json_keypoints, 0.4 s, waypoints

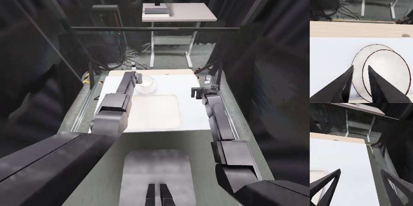R 617 -273 137, 87 -9 -49, -1 -98 17, 99. L 744 154 71, 59 -6 -81, 0 -100 7, 36. Base. Camera 219 27 630, 50 -1 -87, 0 -100 1
{"right": {"points": [512.7, -262.4, 195.3, 617.2, -214.9, 126.3, 616.4, -332.1, 147.1]}, "left": {"points": [673.8, 161.3, 168.2, 743.9, 126.2, 73.2, 744.1, 181.7, 69.1]}, "base": [0.0, 0.0, 0.000]}

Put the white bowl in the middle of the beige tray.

{"left": {"points": [675.2, 161.7, 150.3, 745.2, 144.9, 53.7, 745.2, 164.9, 52.4]}}
